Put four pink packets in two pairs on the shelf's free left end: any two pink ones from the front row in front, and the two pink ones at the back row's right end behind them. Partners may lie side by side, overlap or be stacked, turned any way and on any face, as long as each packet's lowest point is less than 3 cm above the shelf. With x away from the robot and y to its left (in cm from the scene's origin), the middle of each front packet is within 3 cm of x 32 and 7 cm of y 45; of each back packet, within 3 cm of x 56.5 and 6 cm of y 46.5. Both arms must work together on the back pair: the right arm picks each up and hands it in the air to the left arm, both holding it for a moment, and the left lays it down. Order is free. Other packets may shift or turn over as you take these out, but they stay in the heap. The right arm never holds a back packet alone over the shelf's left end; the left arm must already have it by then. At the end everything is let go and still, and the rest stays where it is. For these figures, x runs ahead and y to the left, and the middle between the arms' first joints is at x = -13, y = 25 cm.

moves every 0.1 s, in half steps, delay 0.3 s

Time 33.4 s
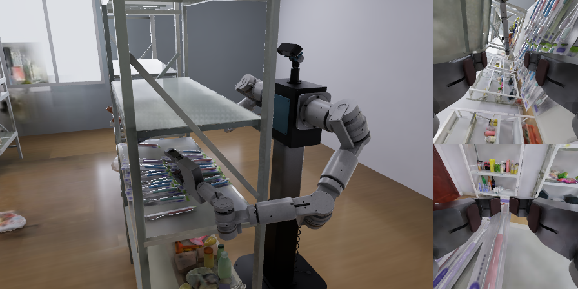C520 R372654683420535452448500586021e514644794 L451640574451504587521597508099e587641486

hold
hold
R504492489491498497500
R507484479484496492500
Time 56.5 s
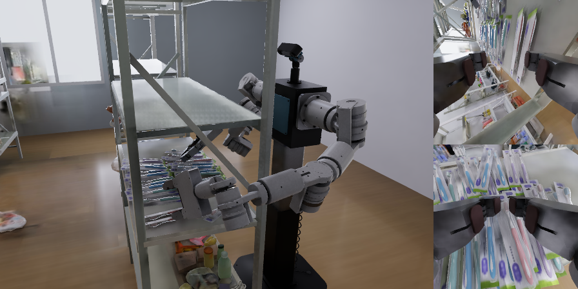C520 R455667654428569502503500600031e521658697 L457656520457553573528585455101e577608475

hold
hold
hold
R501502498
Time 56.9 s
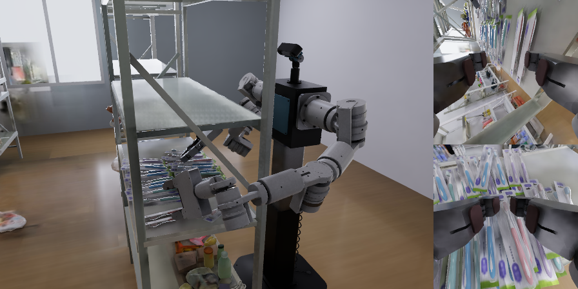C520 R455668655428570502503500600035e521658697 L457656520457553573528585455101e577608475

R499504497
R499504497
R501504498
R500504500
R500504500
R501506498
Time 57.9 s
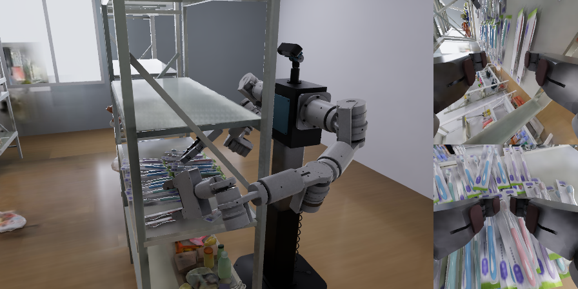C520 R455669654428570501503501600035e521659698 L457656520457553573528585455101e577608475

R500506500
R500504500e491498507
R500506500e491498507
R500504500502500501505
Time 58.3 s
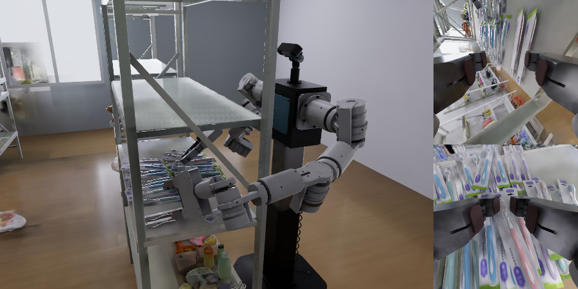C520 R455670654428570501503501600033e522659699 L457656520457553573528585455101e577608475

R500504500
R500504500
R500506500500500500505
R501506498
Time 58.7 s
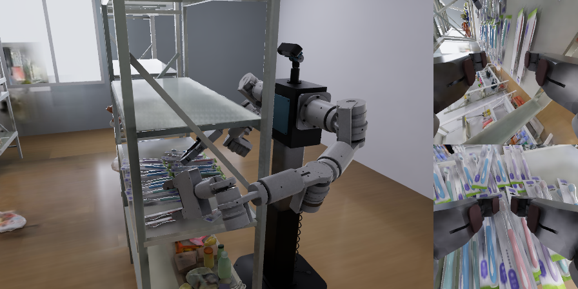C520 R455671654428570502503500600034e521659700 L457656520457553573528585455101e577608475

R500506500
R500504500
R500504500
R500506500
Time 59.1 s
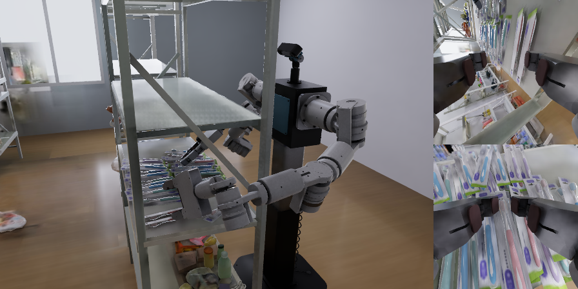C520 R455672654428570502503500600035e521660700 L457656520457553573528585455101e577608475

R500506500
R500504500
R500504500
R500500500
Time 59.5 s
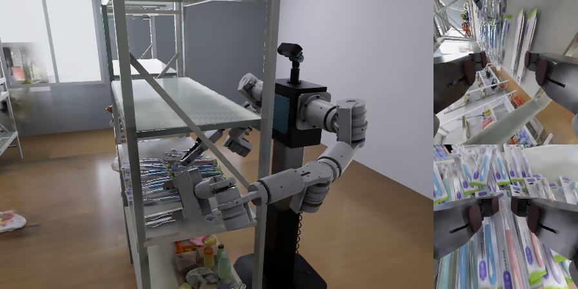C520 R455673654428570502503500600035e521660701 L457656520457553573528585455101e577608475

R500500500
hold
hold
R500502500500500500494
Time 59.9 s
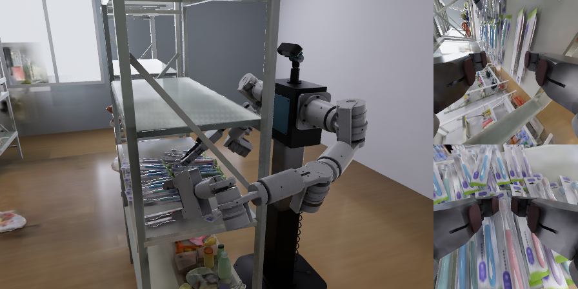C520 R454673654428569502503500600035e521661701 L457656520457553573528585455101e577608475

R500502500500500500494
R500504500
R500504500500500500492
R500502500500500500492
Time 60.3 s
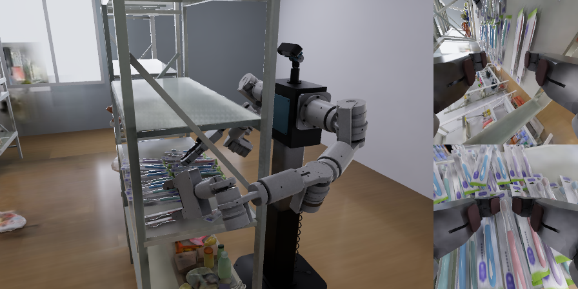C520 R455673654428569502503500600027e522661701 L457656520457553573528585455101e577608475

hold
hold
hold
hold
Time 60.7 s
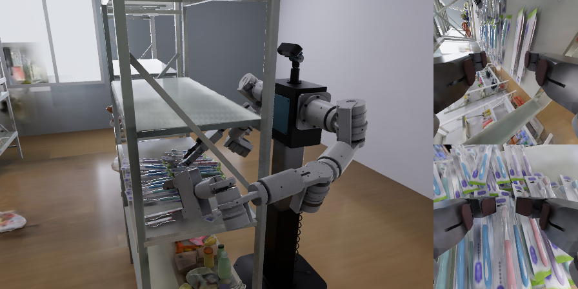C520 R455674654428570502503500600020e522661702 L457656520457553573528585455101e577608475

hold
hold
hold
R498486499
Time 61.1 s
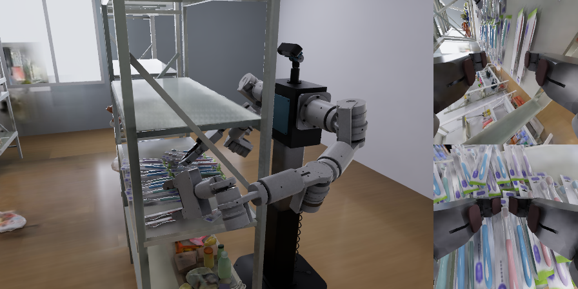C520 R455674654428570502503500600020e522661702 L457656520457553573528585455101e577608475

R497474501
R482464498500502511500
R467456497501504520500
R452468498501502526500
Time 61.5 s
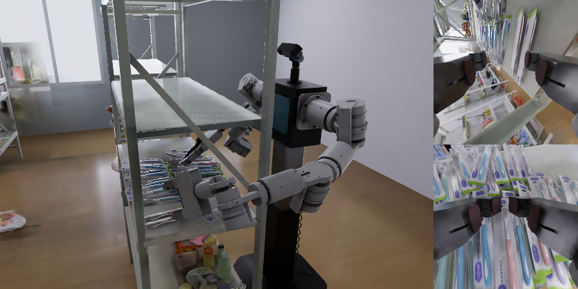C520 R455673654428570502503500600020e521660701 L457656520457553573528585455101e577608475

R441482500502502530500
R436494507503500533500
R433498508503496533500
R447502511504496525500e506528570
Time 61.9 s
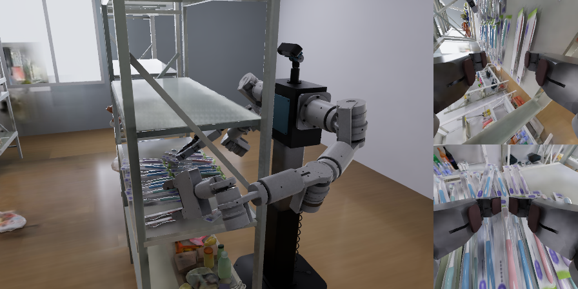C520 R446665653418557504505501600020e518660704 L457656520457553573528585455101e577608475

R462504510502498518500e518524551
R483504505499498508500
R496502505
hold
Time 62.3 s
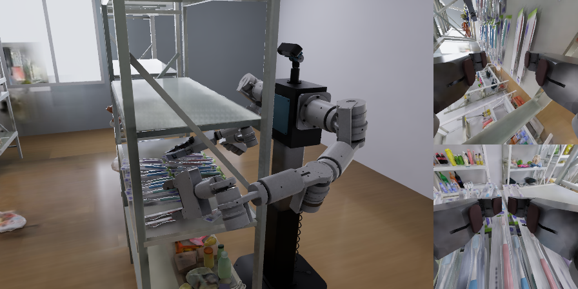C520 R434663654408538502503500600020e516664718 L457656520457553573528585455101e577608475

hold
hold
hold
hold
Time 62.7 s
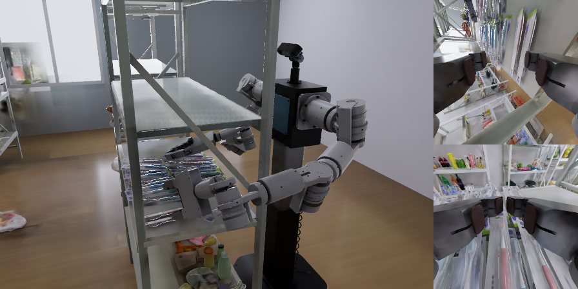C520 R432664655407537502502500600020e517665721 L457656520457553573528585455101e577608475

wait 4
R505502498501500492508
R512502496501498485507
R520498490499496474515
R526500488498494463516e508482431
R520496486498496471509e508484441
R517500489496498482509
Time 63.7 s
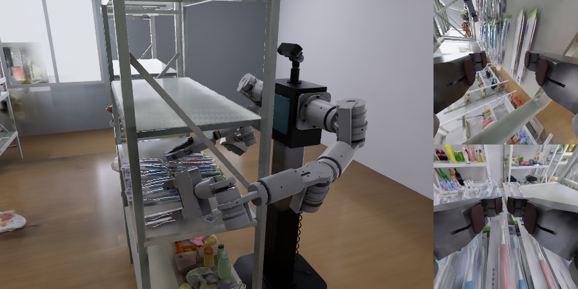C520 R434665655411545501501499600031e517664717 L457656520457553573528585455101e577608475

R508498495499498491500
hold
hold
hold
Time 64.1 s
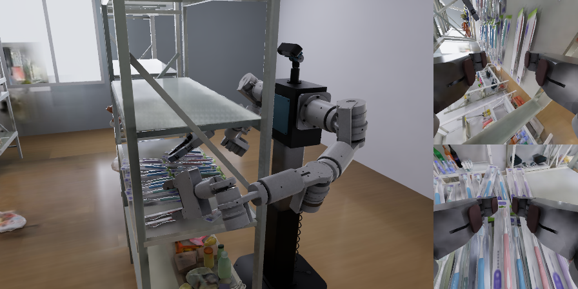C520 R438665653420560499498500600044e517661707 L457656520457553573528585455101e577608475

hold
hold
R501516496499496502495
R503530492499492502500
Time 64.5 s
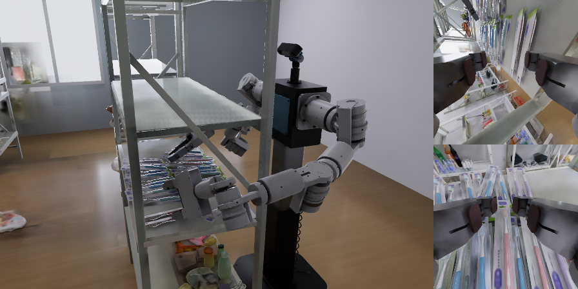C520 R438665653421561498498500600047e517661707 L457656520457553573528585455101e577608475

R503524499500496500495
R499510502500500500495
R500502500
hold
hold
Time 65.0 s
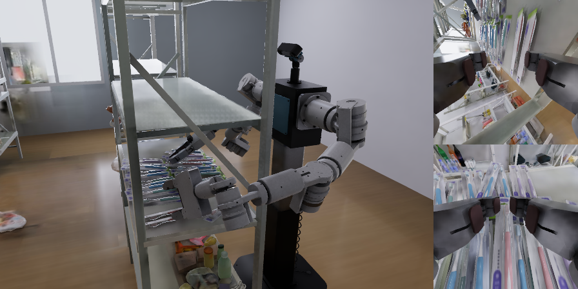C520 R439669652420560495495500600032e519663711 L457656520457553573528585455101e577608475

hold
hold
hold
hold
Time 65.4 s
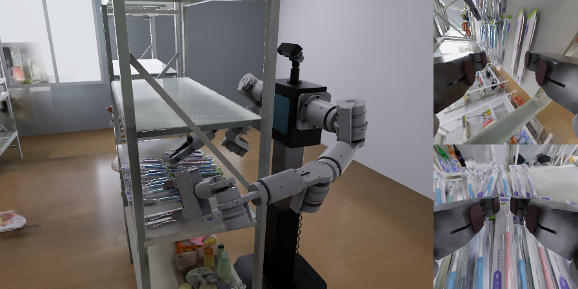C520 R439669652420560495494500600036e519663711 L457656520457553573528585455101e577608475

R499502502
R499504502
R499504502
R501504503
R499504502
R500504500
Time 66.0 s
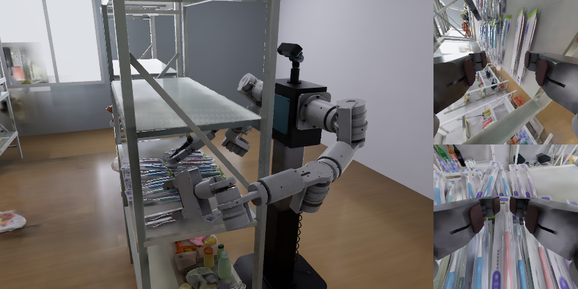C520 R439669652420560495495500600033e519664712 L457656520457553573528585455101e577608475

R500504500
R500506500
R500506500
R500504500
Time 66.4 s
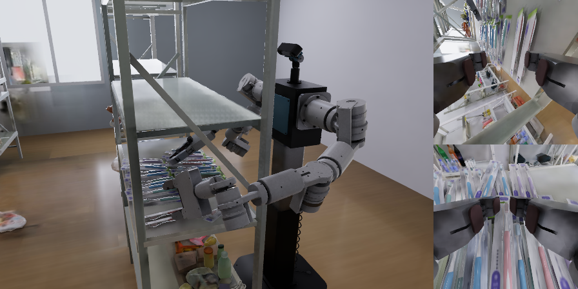C520 R439670652420560495494500600034e519664712 L457656520457553573528585455101e577608475

R500504500
R500506500e513506500
R500506500e515508501
R501506503
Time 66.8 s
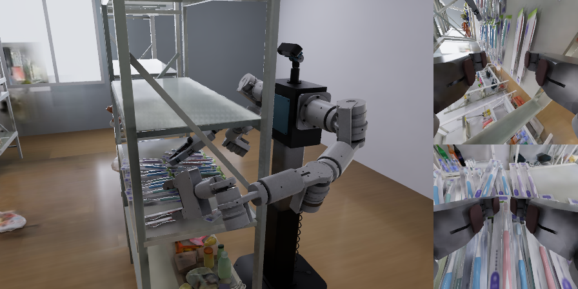C520 R439671652420560495494501600036e520665713 L457656520457553573528585455101e577608475

R500504500
R500504500
R500506500
R500506500
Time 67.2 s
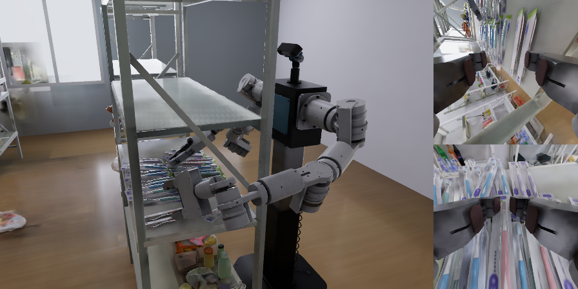C520 R439672652420560495495500600032e521666713 L457656520457553573528585455101e577608475

R500500500
R500500500
hold
hold
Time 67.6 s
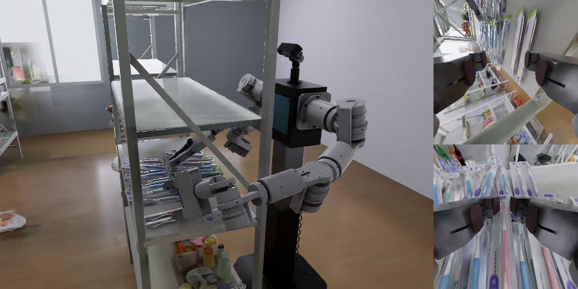C520 R438672652420560495494501600034e522666714 L457656520457553573528585455101e577608475

R500502500500500500495
R500504500500500500495
R500506500
R500504500500500500496
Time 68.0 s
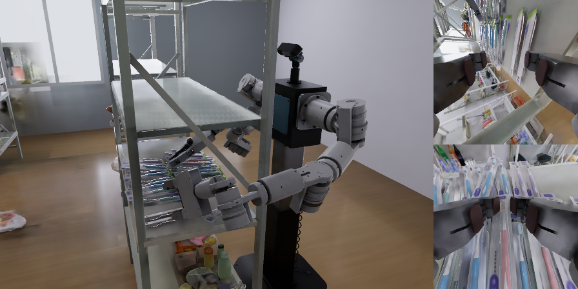C520 R438672652420560495494501600028e522666714 L457656520457553573528585455101e577608475

hold
R500500500500500500506
hold
hold
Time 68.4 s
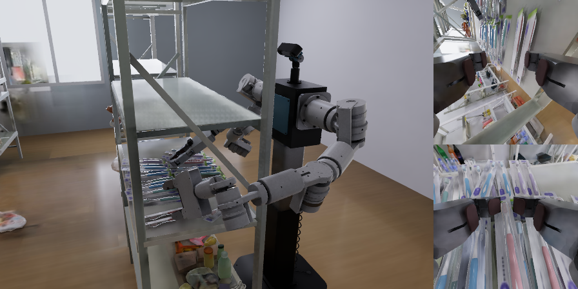C520 R439673652420560495495501600021e522666714 L457656520457553573528585455101e577608475

R500500500500500500506
hold
hold
hold
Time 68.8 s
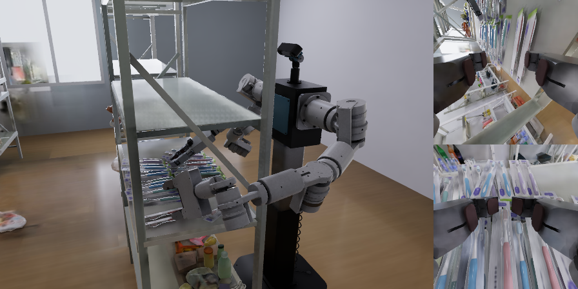C520 R439674652420560495495501600022e522666714 L457656520457553573528585455101e577608475

R498490499
R498480499
R494466500501500504500
R500500500500500500500
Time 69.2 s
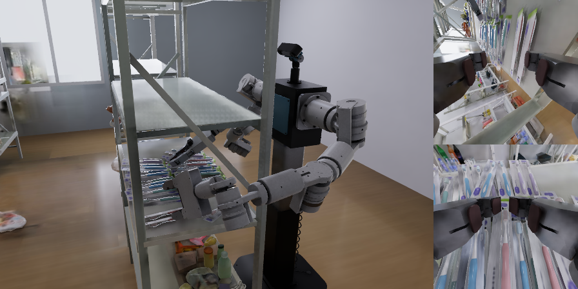C520 R439674652420560495495500600021e522666714 L457656520457553573528585455101e577608475

R500500500500500500500
R497490501
R498494499
hold
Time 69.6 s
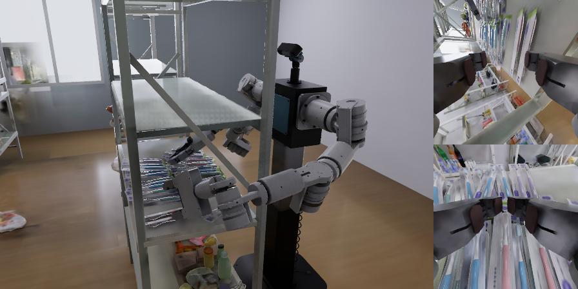C520 R438671652420560496495500600021e521665713 L457656520457553573528585455101e577608475

hold
hold
R500490500500500500507
R503482499500500500507
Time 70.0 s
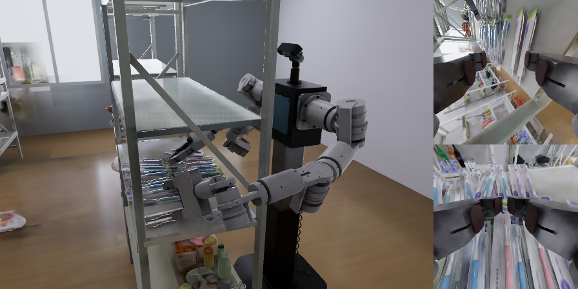C520 R438670652420559496495500600021e521665712 L457656520457553573528585455101e577608475

R517476500499502496517
R529472502500506489517
R530484498499506491506
R529500496498504493505
R516504497
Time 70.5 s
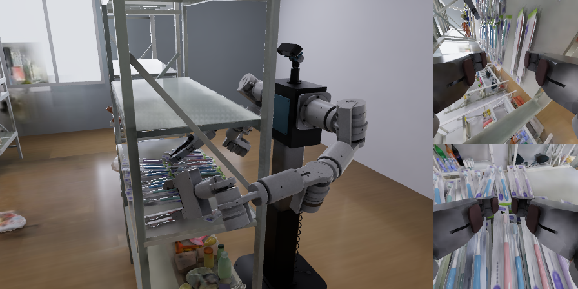C520 R441667653421561498496499600042e520663708 L457656520457553573528585455101e577608475

hold
hold
hold
hold
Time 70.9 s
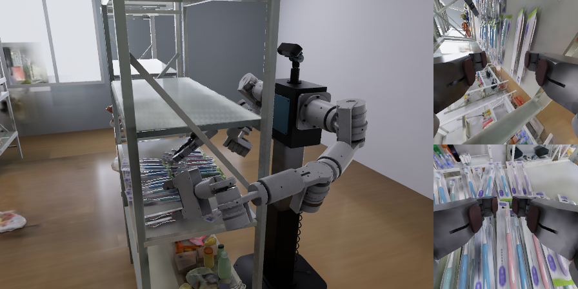C520 R445665653424565499499500600044e521660701 L457656520457553573528585455101e577608475

hold
hold
R502512501492504504500
R503522499485508507500
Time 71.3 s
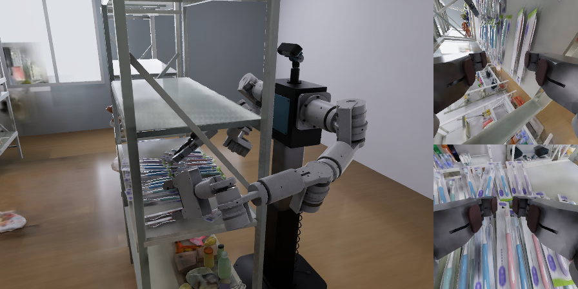C520 R445665653424565499499500600047e521661702 L457656520457553573528585455101e577608475

R504534501485508505496
R506540502486508503500
R503528503493504502496
R503512503
